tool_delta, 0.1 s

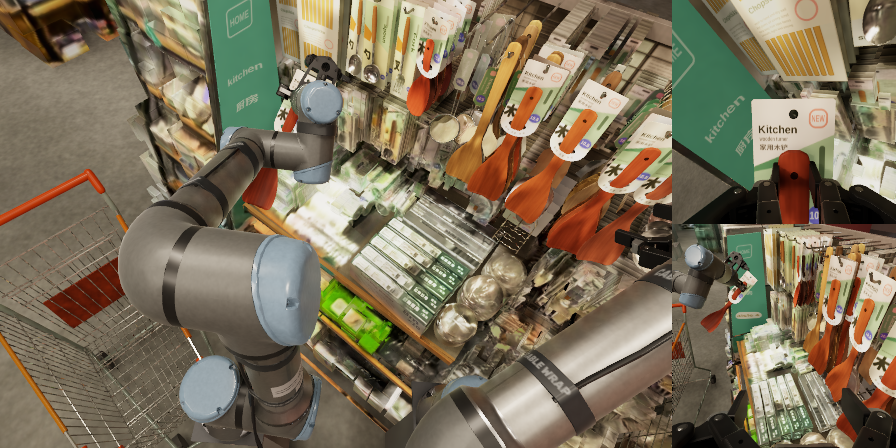R 445 468 315, -44 53 72, 86 1 51, 88. L -88 650 804, -22 61 76, 88 46 -12, 30. Camera 1884, 1 84 55, 100 -1 0

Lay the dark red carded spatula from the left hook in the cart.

R500500500 L421421569504480493471
